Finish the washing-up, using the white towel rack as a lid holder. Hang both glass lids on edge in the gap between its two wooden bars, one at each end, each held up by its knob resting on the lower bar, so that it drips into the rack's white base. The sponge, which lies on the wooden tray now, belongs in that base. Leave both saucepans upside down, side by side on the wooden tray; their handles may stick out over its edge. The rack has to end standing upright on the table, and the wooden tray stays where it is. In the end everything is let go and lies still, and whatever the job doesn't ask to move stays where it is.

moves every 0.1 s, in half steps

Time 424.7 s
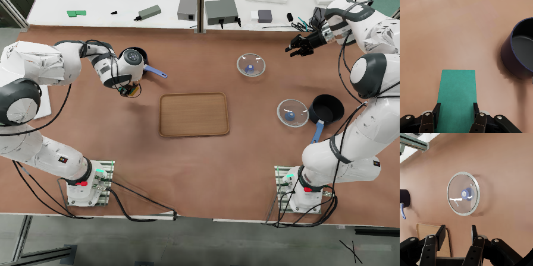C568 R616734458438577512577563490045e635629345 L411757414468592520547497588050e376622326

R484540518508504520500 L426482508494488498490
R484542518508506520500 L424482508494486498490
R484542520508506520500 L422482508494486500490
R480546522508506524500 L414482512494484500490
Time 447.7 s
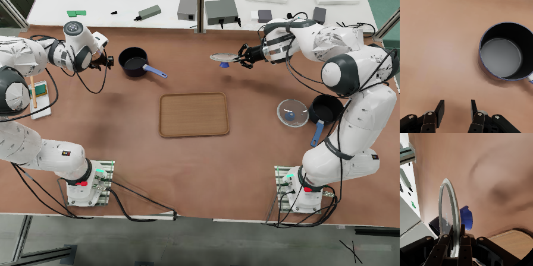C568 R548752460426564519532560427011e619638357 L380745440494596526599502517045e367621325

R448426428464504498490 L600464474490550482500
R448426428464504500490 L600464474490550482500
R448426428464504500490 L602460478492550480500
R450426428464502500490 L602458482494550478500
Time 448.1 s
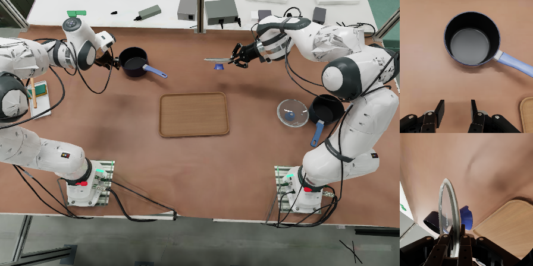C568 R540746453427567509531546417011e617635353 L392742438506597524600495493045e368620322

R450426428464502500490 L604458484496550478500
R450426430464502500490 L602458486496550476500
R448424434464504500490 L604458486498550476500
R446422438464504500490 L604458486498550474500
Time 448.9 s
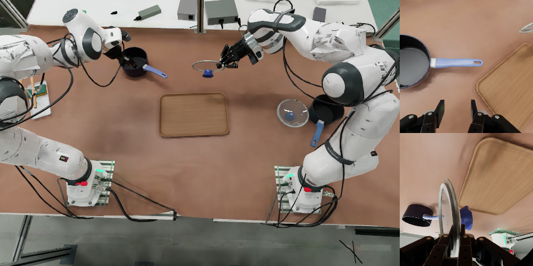C568 R524733435428568484528507404011e614632348 L419731434536592515579478443045e369620320

R444424442464502500490 L606460492502548470500
R442424440464502502490 L608462494502550470500
R444426444466502502490 L610466498502550470500
R446430448468502502490 L612470502502550470500
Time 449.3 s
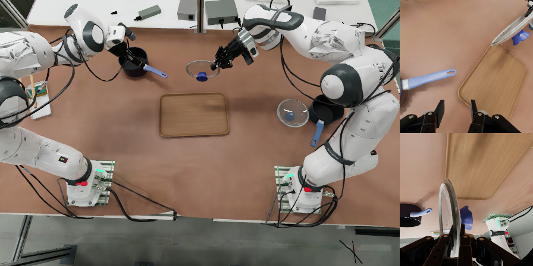C568 R515725426429564471526485405011e612632347 L434724430551586506556472422045e370620322

R454438458474502502490 L614472504500550470500
R460444466480500502490 L614472506500550470500
R472456478488500504490 L616472506500550468500
R480464486494498504490 L616470506502550468500
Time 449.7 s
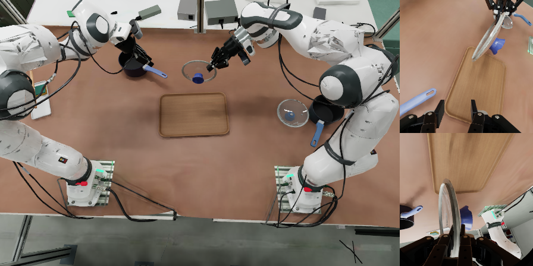C568 R511721421429561465524475406011e611632347 L445720429560580495533470411045e372621327

R486470492498498506490 L618470506502550468500
R488470494500498506490 L618470506502550468500
R488470494500498506490 L620468504502550468500
R488470496500498506490 L614470506500546470500
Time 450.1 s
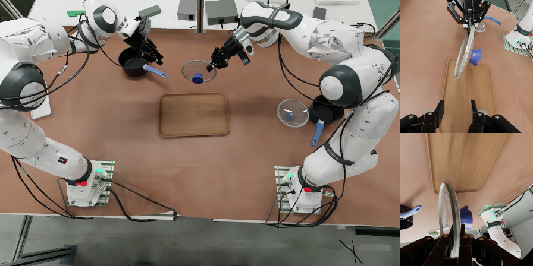C568 R511720421429561465524474406011e611632347 L460715427567571480502471404045e376624335

R490472496500498506490 L594478508498536476500
R492478498 L584480508498530478500
R498486498 L574482508498526480500
R502492498 L568482504498524480500
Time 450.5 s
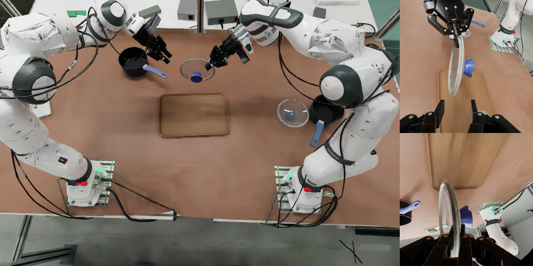C568 R509718421429560464526475407011e611632347 L469712427568567470485473405045e379627342

R502496498 L564482504496522482500
L556486504496518484500
R500498496 L552488504494514486500
R498498496 L548490504494512486500
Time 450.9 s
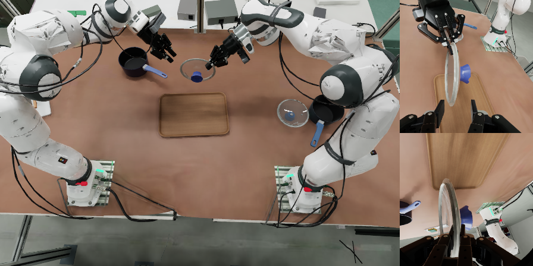C568 R510718421428560464526475407011e612632347 L473711427568565466476475406045e380629346

R498498496 L548490502494512486500
L546488502494512486500
L544490502494512488500
L538492504494508488500
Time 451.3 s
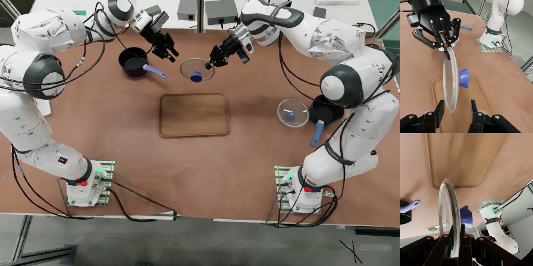C568 R509717421428559464525474407011e612632347 L475710427568563462471476407045e381631348

L534494504494506490500
L530496504494504492500
L528496502494502492500
L526496502492502492500
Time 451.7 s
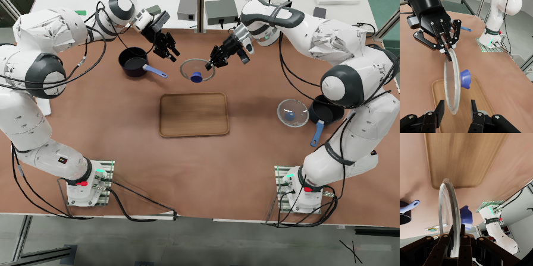C568 R509717420428559464525474407011e612632347 L477709427568563462469477408045e382632349

L526496500492502492500
L522498502494502494500
R500502504 L518502504
R500502504 L510502504
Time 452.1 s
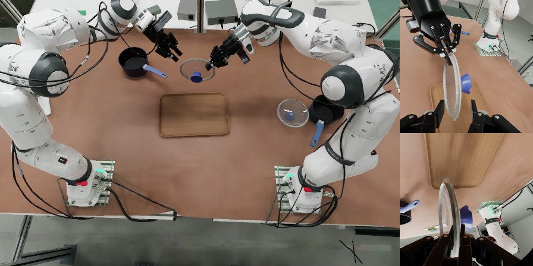C568 R509717420428559464525474407011e612632346 L479709427569560459467475409045e383633351

R500502504 L504500502
L498496500
L496496498
L494496498
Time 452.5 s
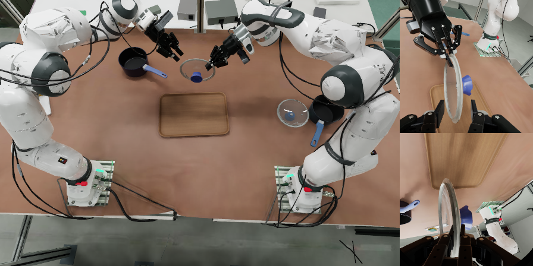C568 R510717420428559464525474407011e612632346 L480709428569559459467475409045e383634352

L494498496
L494498496
L494498496
L494498496
L496498496
L496498494
L498498494
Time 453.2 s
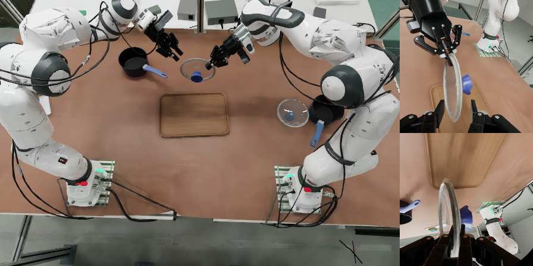C568 R510717421428559464525475407011e612632346 L480709428569559459467475409045e383634352

L498498494
L498500494
L498502494
L498502496
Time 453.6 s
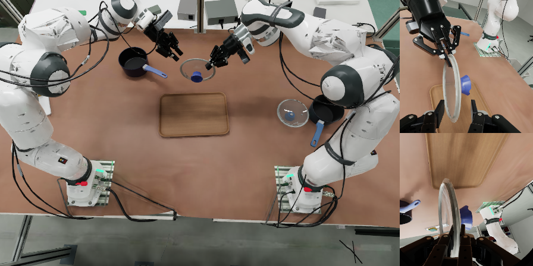C568 R510717421428559464525475407011e612632346 L480709427569559459467475409045e383633351

hold
hold
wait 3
L514516496502502500500
L528530490504504500500
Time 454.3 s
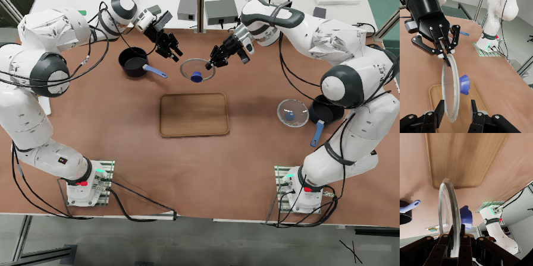C568 R510717421428559464525475407011e612632346 L480709426569560459467475409045e383633351

L540542484504504500500
L548550482506504500500
L546546484
L542542490
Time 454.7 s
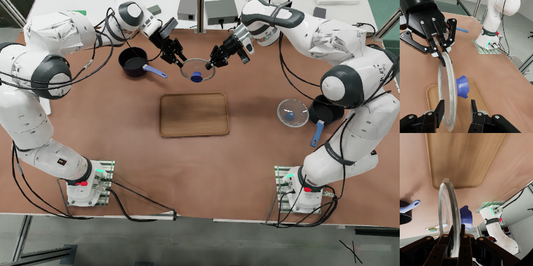C568 R510717420428559464525475407011e612632346 L485714422567561459466477409045e385633350

L538536494
L534532498
L528524504
L522518508
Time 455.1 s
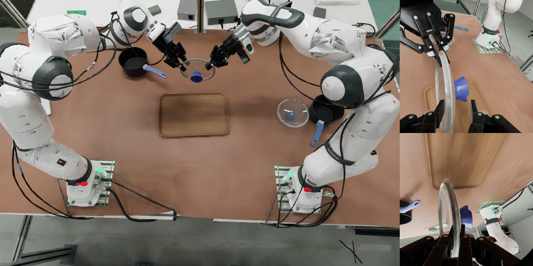C568 R510717420428559464525475407011e612632346 L488717420567562459466477409045e386633350

L518512512
L514510512
L514510512500500496460
L514510512500500496460
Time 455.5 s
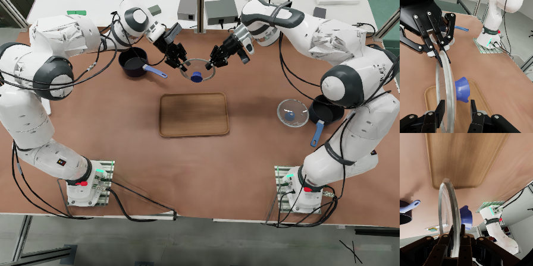C568 R510717420428559464525475407011e612632346 L489718420568561459466477409035e387634350

L510506510498500496460
L506502510498502498473
L504496504498502498489
L502492502498502500489
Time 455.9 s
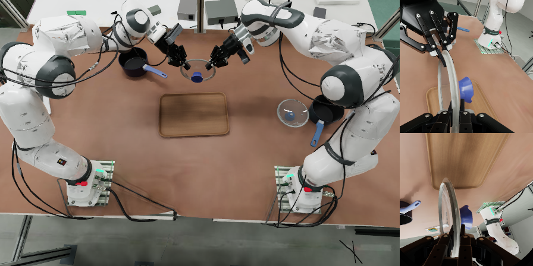C568 R510718421428559465525475407011e612632347 L490720421568561459465478409012e387635352

L500492500498500500489
R498498498 L500492500
R498498496 L500492498
R498500496 L500494498
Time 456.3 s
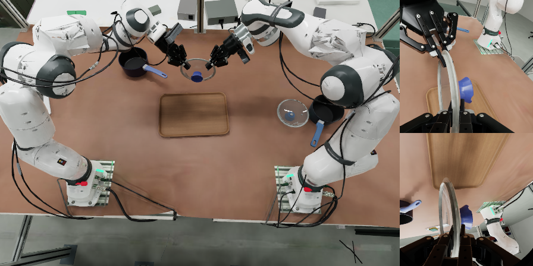C568 R510717421428559465525475406011e612632347 L490719422568560459465478409012e387635352

R498500496 L500494498
R498500496500498500521 L500496498
R500500496500500500521 L502496498
R500502496500500500521 L502496498
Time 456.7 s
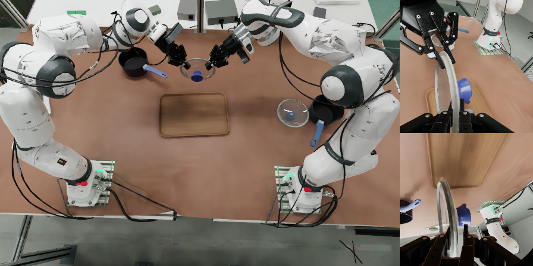C568 R509717421427559465525475407026e612632347 L490719422568560459465477409011e387635352

R502502498500500500512
R506504500
R508504502 L496502498
R508504502 L496502498
R508504502 L496502498
R506504502 L496502498
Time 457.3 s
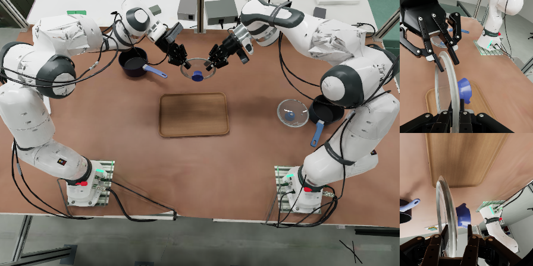C568 R509717420427559464526475407032e612632347 L490718422569560459465477409011e387635352

R506504502 L496502498
R504504500 L496502498
R518492506500500498513 L478486510
R530478512500500498513 L458470522
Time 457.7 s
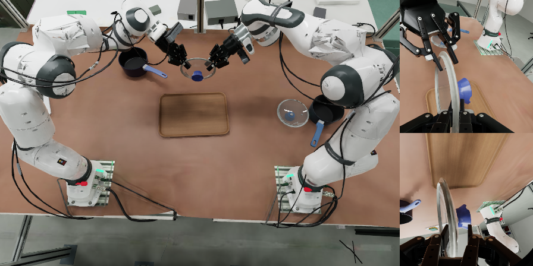C568 R510717421427559465525475406038e612632347 L490718422569560459466477409011e387635352

R544466518502498498513 L432462526498496504490
R556454520 L410458528498490506490
R558448518 L402462522496486508490
R568460508504492494495 L394474514496480512490
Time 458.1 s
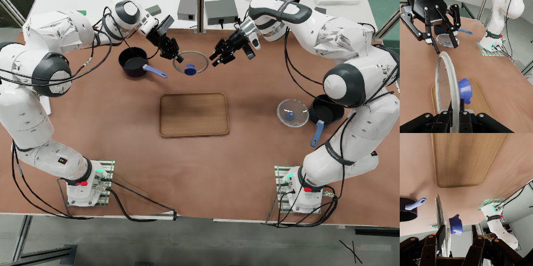C568 R516712425426558466524475406045e614631346 L480714428570560461471475408011e383633351

R572476502506490492495 L390488500494476514490
R576488496508488488495 L388496490492474516490
R562494492506488488500 L410500482494480514490
R564504486508486486500 L410500484494478514490
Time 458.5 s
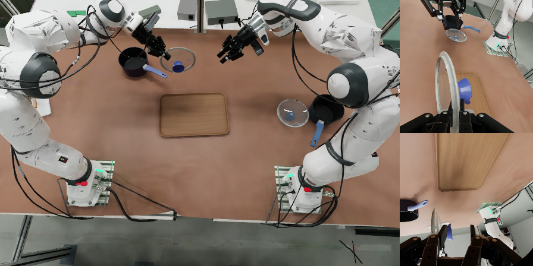C568 R524711427428560465526477406041e616630345 L467713430571562466482470406011e379630347

R570514482510484486500 L408502488494476516490
R578522478512482484500 L400504492494472518490
R570518478510486486500 L414502492498476514490
R574518474510486484500 L410502492498476514490
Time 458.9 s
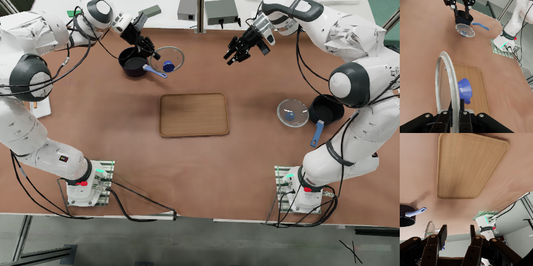C568 R532713427432564464531480407041e618630345 L455713430571565472495464407011e375627342

R578520472510484484500 L406502492496474514490
R584522470512482482500 L398502492494472516490
R572516474510484486500 L414502492496476514490
R574516474510486486500 L412500492496476514490
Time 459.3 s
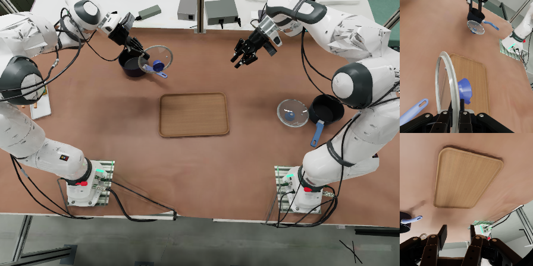C568 R542717425437569463536483408041e619628343 L441714431570568478510460409011e371624336

R578518474510484484500 L410500492496474516490
R586522472510482482500 L400502494496472518490
R572516474508486484500 L416500492498476514490
R574516474510486484500 L414500492498476514490
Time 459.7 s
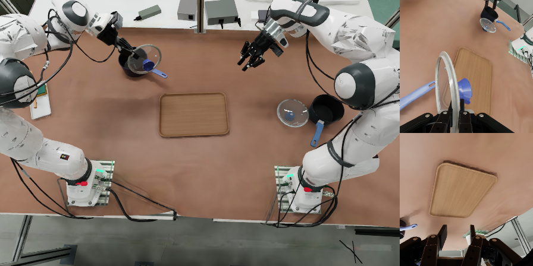C568 R551721424443573463540485410041e620627341 L429714432568572484524458412011e369622332

R578518474510484484500 L410500492496474516490
R586520472512482484500 L400502494494472518490
R574516476510486486500 L416500494496476514490
R574516476510486484500 L414498494496476514490
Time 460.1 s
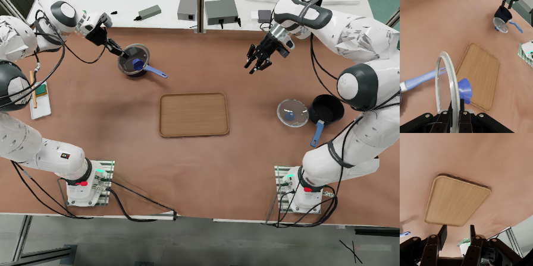C568 R560725422448577463545487412041e621626339 L417715433565575489537456418011e366621328

R578518476512486484500 L412498494496476514490
R584520476514484482500 L402500494496472516490
R572516480512486484500 L418498494498478514490
R574516482512486484500 L416498492498476514490
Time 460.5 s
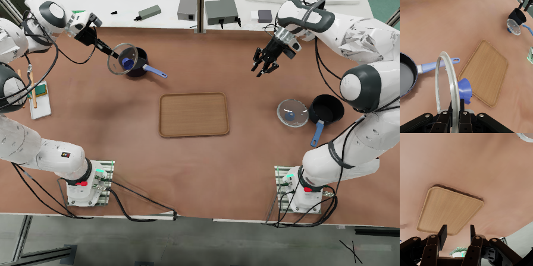C568 R569728420454580462550489414041e623625337 L404715434562579494549456425011e364621325

R576518482514486484500 L412498492496476516490
R584522484516484482500 L404500494496472516490
R572518484514488484500 L418498494498478514490
R574516484514488484500 L416498494498476514490
